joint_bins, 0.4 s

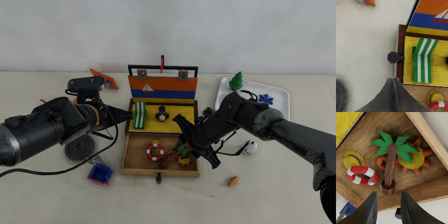R joints 22 116 -76 38 50 39, 346 -50 81, -3 49 -87, -66 -67 -35, 25. L joints -28 97 -63 32 29 -55, 405 153 162, 60 -3 -80, 4 -100 7, 0. Camera 91 -20 628, 58 2 -81, 4 -100 0

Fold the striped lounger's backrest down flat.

126 101 141 92 125 128 64 110 165 104 186 130 70 0
